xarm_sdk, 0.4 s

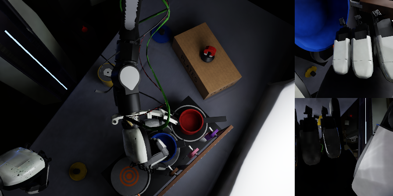R 320 -284 202, -43 -31 -85, -1 -94 35, 90, tips 39 129 71, 43 9 79, 22 74 7, 36 73 -8, 46 74 -26. L 550 -5 135, 24 11 -96, 45 -89 1, 78, tips 45 -119 68, 44 -15 73, 24 -71 8, 36 -69 -6, 50 -67 -21. Camera 542 -80 833, -16 23 -96, 82 58 0
right.set_servo_cartesian([320.3, -284.4, 202.3, 157.6, 23.2, -10.1])
right.set_gripper_position(809)
right.move_thumb(39.3, 129.4, 71.5)
right.move_index(42.6, 9.3, 78.5)
right.move_middle(22.2, 74.5, 7.1)
right.move_ring(35.8, 73.3, -8.1)
right.move_little(45.6, 73.8, -25.6)
left.set_servo_cartesian([550.4, -4.9, 134.8, 179.6, -15.3, 27.0])
left.set_gripper_position(686)
left.move_thumb(44.6, -119.2, 68.3)
left.move_index(44.2, -14.7, 72.8)
left.move_middle(23.7, -70.9, 7.8)
left.move_ring(36.4, -69.4, -6.1)
left.move_little(49.8, -66.7, -20.8)

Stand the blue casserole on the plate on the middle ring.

right.set_servo_cartesian([320.4, -284.2, 202.3, 157.6, 23.2, -10.0])
right.set_gripper_position(850)
right.move_thumb(39.4, 129.0, 71.5)
right.move_index(42.8, 9.8, 78.5)
left.set_servo_cartesian([551.5, -5.0, 128.3, 179.7, -15.7, 26.9])
left.set_gripper_position(302)
left.move_thumb(44.6, -119.3, 68.3)
left.move_index(44.1, -14.6, 72.8)
